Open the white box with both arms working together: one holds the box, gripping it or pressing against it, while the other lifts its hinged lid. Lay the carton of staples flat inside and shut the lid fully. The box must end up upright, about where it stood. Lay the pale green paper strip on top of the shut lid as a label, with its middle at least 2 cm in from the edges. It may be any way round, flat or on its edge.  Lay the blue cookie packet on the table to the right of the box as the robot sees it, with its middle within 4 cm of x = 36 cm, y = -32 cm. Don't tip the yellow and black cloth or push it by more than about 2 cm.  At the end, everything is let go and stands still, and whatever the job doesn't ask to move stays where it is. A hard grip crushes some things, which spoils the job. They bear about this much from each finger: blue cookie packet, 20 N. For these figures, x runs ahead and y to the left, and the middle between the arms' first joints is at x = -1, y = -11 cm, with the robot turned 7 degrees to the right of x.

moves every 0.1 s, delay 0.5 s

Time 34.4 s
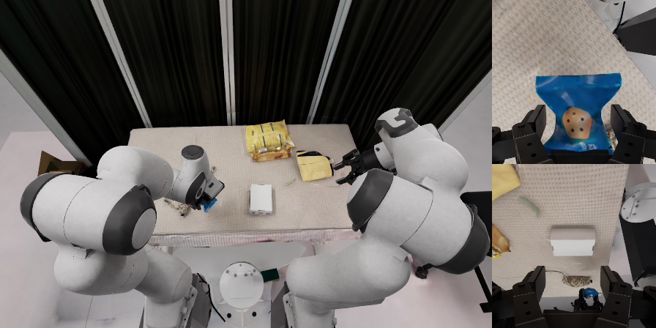C556 R587715386433574503496500400052e571610297 L461754376500600500439500421061e434608299

R506496497
R506495498
R503498498
R502500498
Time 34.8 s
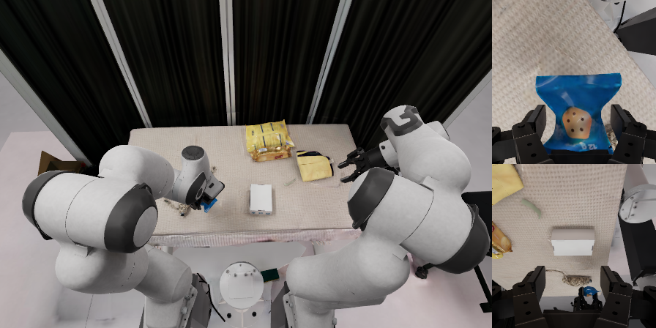C556 R591713386433574503496500400052e572610298 L461754376500600500439500421061e435608300

R500501497
R500500498
R500500498
R500500498
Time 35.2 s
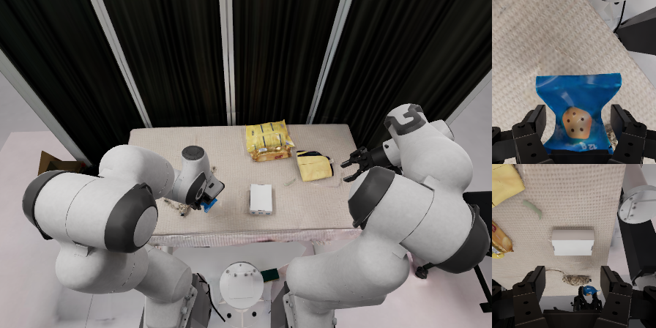C556 R593711386433574503496500400052e572610298 L461754376500600500439500421061e435608300

hold
hold
hold
hold
hold
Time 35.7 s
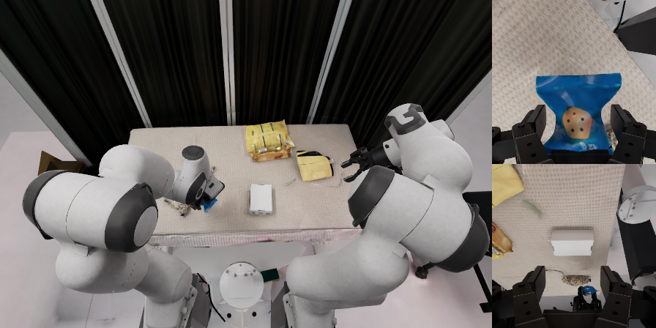C556 R593711386433574502496500400052e572610298 L461754376500600500439500421061e435608300

hold
L502499501e501500501
L508498506500497500500e503500505
L517497512500494500500e507501511
L529497517500492501500e511502518
L538497519500491501500e515503522
L545497521500489500500e518504524
L550497521500487500500e522506524
L558498519499487500500e526508525
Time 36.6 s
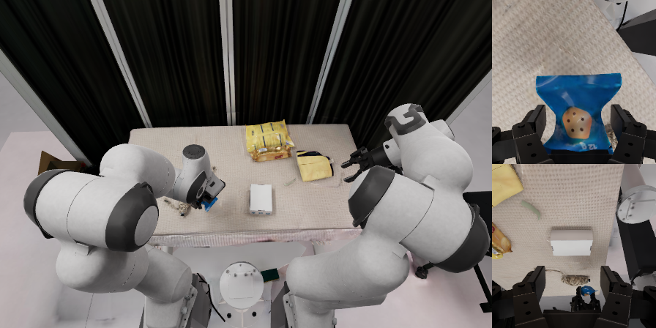C556 R593711386433574502496499400052e572610298 L464753379500600500443500418061e436609303

L565499515499486500500e529510524
L569500512500485500500e532512522
L571502505500486500500e534513518
L571503500500486500500e535515515
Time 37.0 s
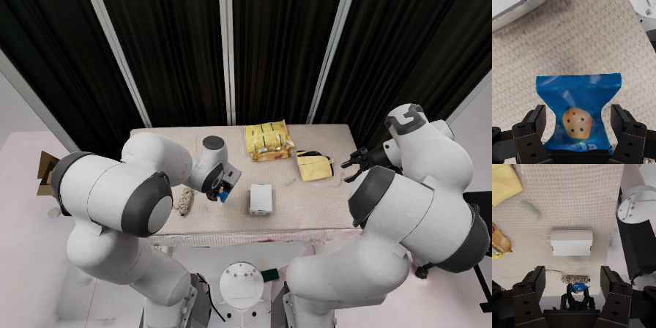C556 R593711386433574502496499400052e572610298 L478752387499600501455501411061e442610310

L567505496499486500500e534516512
L564505492499487500500e532516509
L559505488499489499500e529515506
L551505487500490499500e525514503
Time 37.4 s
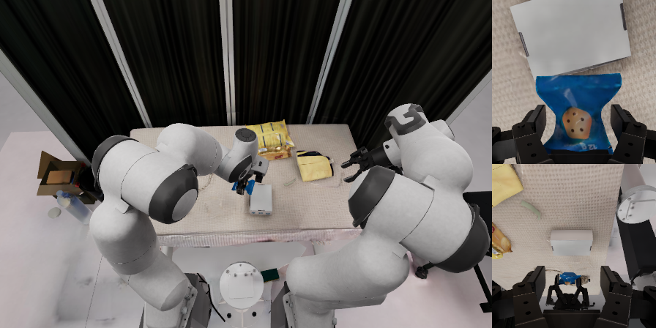C556 R593711386433574502496499400052e572610298 L505752394499600501474501403061e453614320

L541505487499492500500e520512501
L530504489499494500500e516509500
L518501494499496500500e509505500
L506499497e502501499
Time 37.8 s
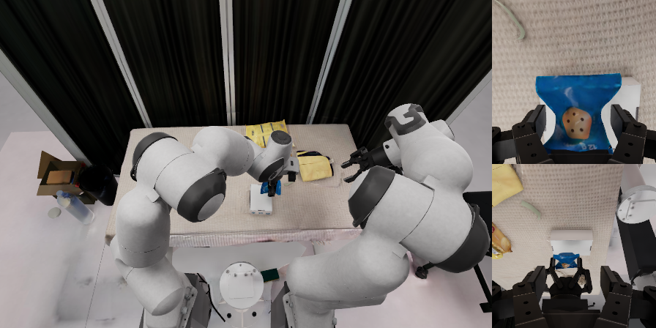C556 R593711386433574502496499400052e572610298 L536754392499600501495500400061e468621325

hold
hold
hold
hold
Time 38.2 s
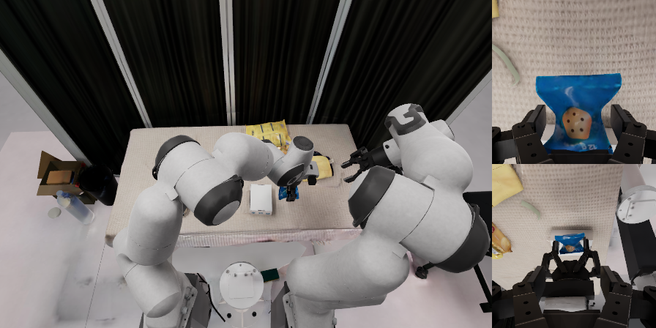C556 R593711386433574502496499400052e572610298 L549756388499600500505500400061e475625326

hold
L500511499
L500524500
L500532500
L501528501
L502516501
L502512501
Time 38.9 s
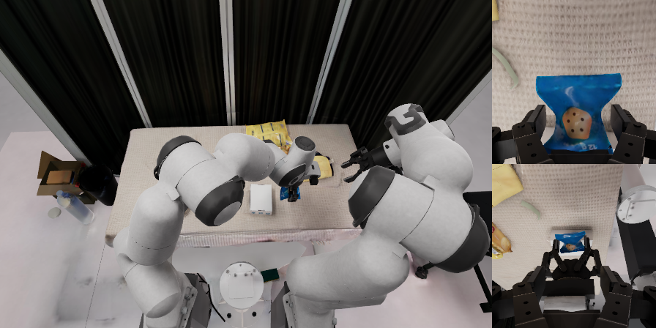C556 R593711386433574502496499400052e572610298 L549757388499600499505500400061e476627327

L501513501
L501513501
L501510501
L502508501
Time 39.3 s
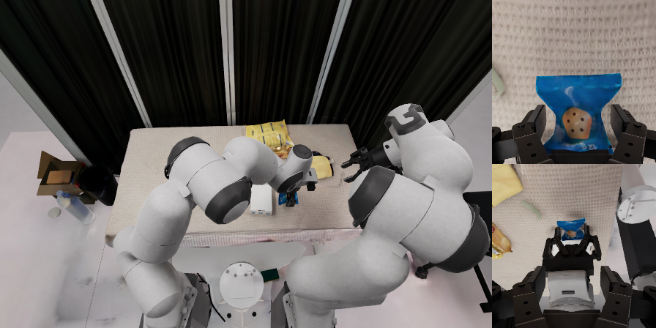C556 R593711386433574502496499400052e572610298 L548767388499600500505500400061e480630329

L501505500
L501506501
L501507501
L501508501
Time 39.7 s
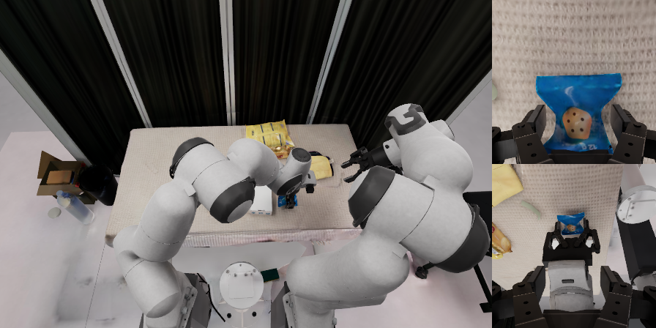C556 R593711386433574502496499400052e572610298 L548772388499600500505500400061e482633331

L501506500
hold
hold
hold
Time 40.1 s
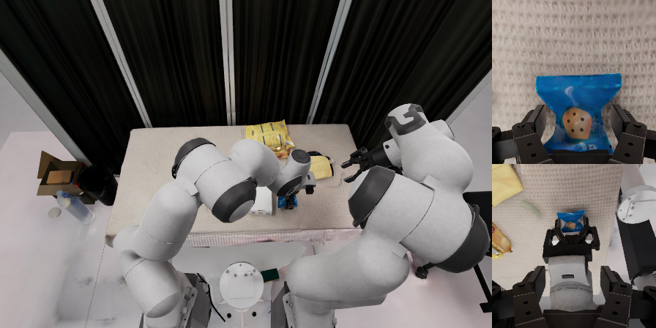C556 R593711386433574502496499400052e572610298 L549774388499600500505500400061e483634332

hold
L500500500500501499517
L500500500500501499517
L499500500500500500514
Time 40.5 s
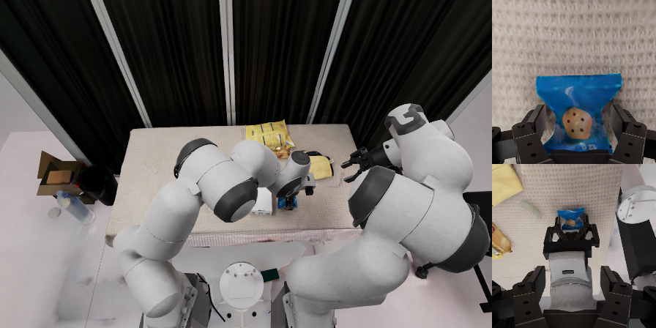C556 R593711386433574502496499400052e572610298 L549776388499600500505500400061e483635332

L500499500500500500505
L500484500
L500470500
L500464503500498501500
L501471507500495501500
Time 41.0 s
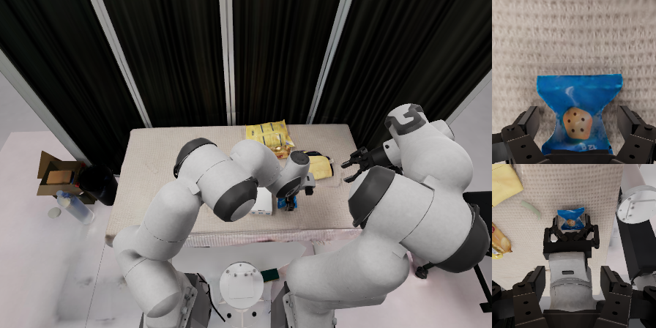C556 R593711386433574502496499400052e572610298 L549776388500600500505500400076e483635332

L505489517501488501482
L508497523501483500482
L510502527500482500471
L511502527499481500481
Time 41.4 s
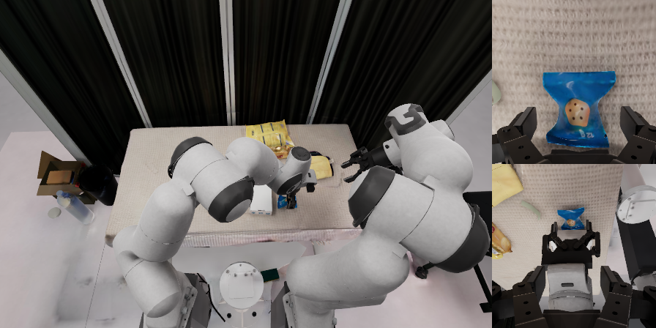C556 R593711386433574502496499400052e572610298 L549765388501600499506499400078e480632331

L511503526500483501477
L510504522500486501487
L507505515500490501488
L505506511500496500500
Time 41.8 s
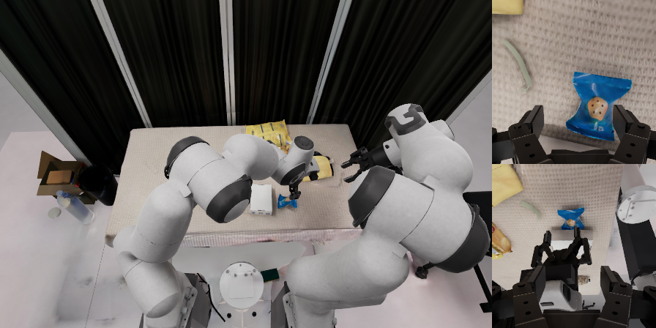C556 R593711386433574502496499400052e572610298 L551762395500600500525500403061e480631330

L504507510
L504508508
L503507508
L502505507
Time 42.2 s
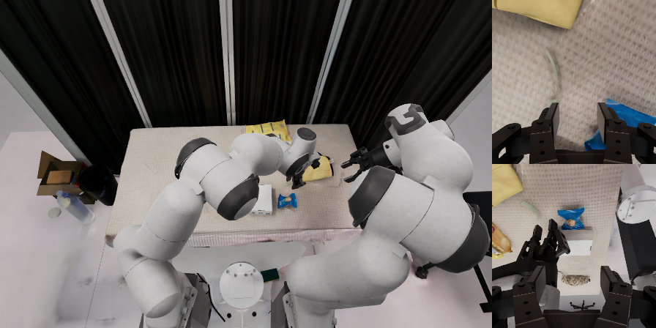C556 R593711386433574502496499400052e572610298 L555764405500600500548500412034e484637334

L502505506
L503506506
L503505506
L502503504
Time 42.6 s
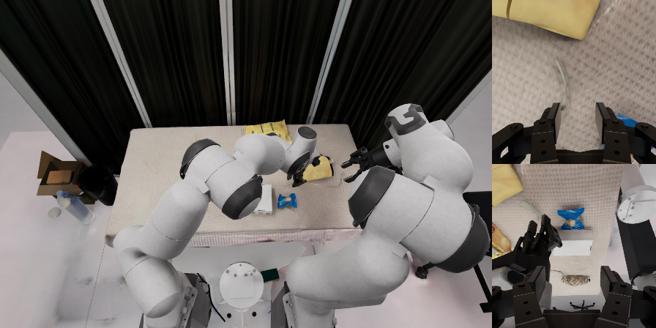C556 R593711386433574502496499400052e572610298 L556766408500600500548500412034e486640336

L501501502
hold
hold
hold
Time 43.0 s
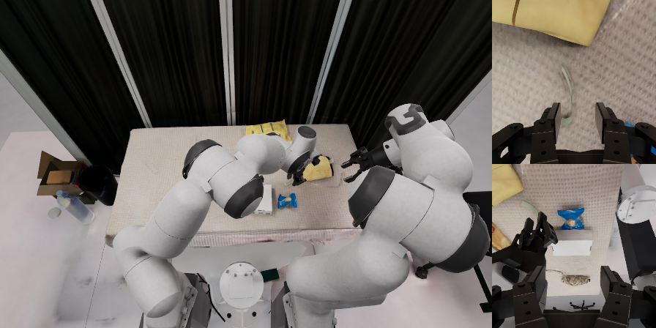C556 R593711386433574502496499400052e572610298 L557768411500600500548500412034e487642337

hold
L499508503500498500500
L498514504500497500500
L498517504
L500515502
L502506500
L502502500
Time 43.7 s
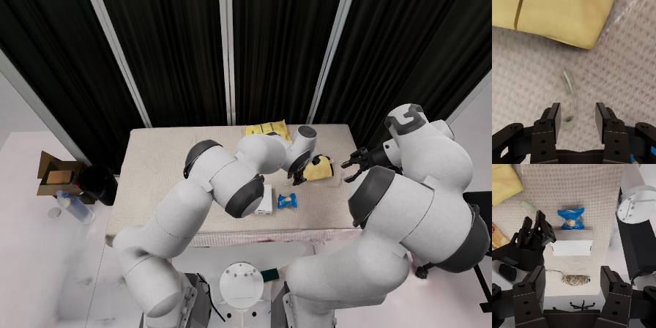C556 R593711386433574502496499400052e572610298 L557769411500600500549500413034e488644338

L501499501500500500466
L500499500500500500466
L499499500500500500469
L500499500500500500479
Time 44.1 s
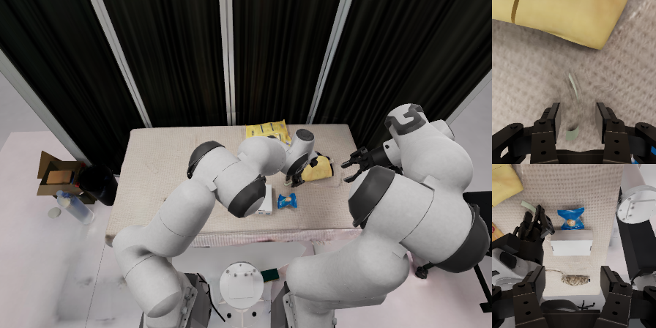C556 R593711386433574502496499400052e572610298 L556774412500600500550500414034e489647340

L500500500500500500489
hold
L500483500
L500466500
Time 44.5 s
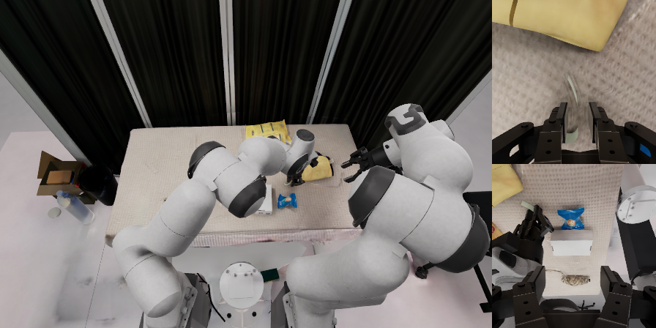C556 R593711386433574502496499400052e572610298 L556774412500600500550500414011e489647340

L498453499
L497456499
L498480499
L499497500
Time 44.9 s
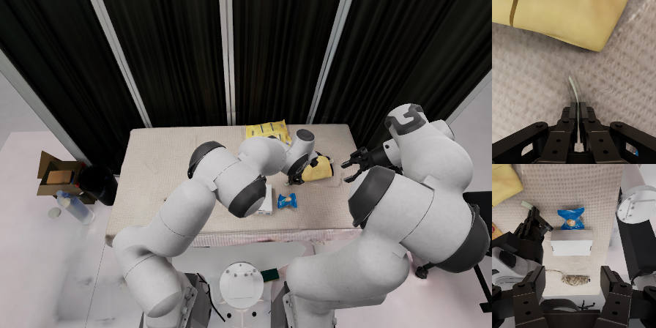C556 R593711386433574502496499400052e572610298 L557774412500600500550500414002e488646339

L499505500
L500502501
hold
hold
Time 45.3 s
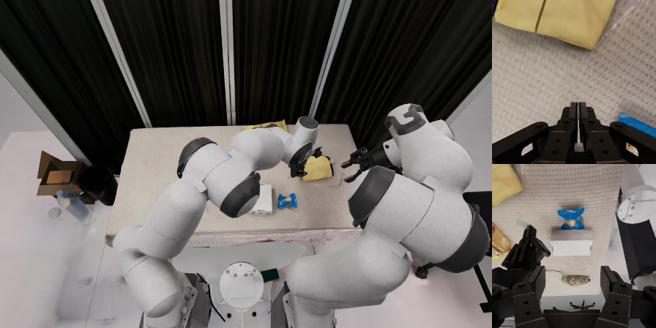C556 R593711386433574502496499400052e572610298 L557757412501600500550499414002e484639336

hold
hold
L488501492
L476502485500499500498
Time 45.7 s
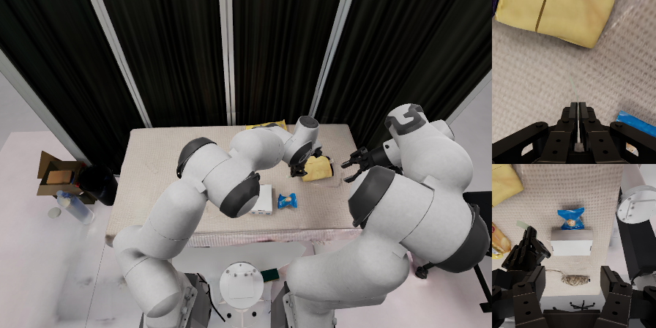C556 R593711386433574502496499400052e572610298 L556757412500600499550499414002e484638336

L468502480
L469501481
L471502482
L471502482501499500498
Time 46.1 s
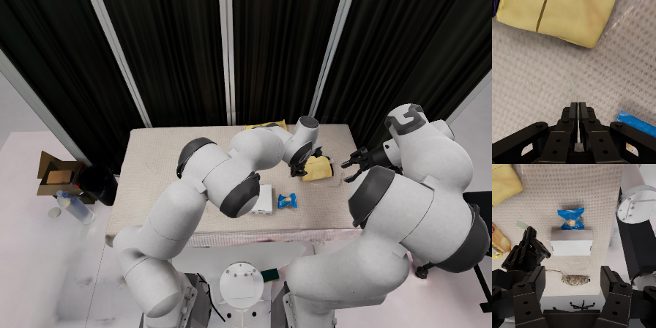C556 R593711386433574502496499400052e572610298 L555757412500600499550500414002e483637335

L471501482
L471501481
L483500489
L485501491
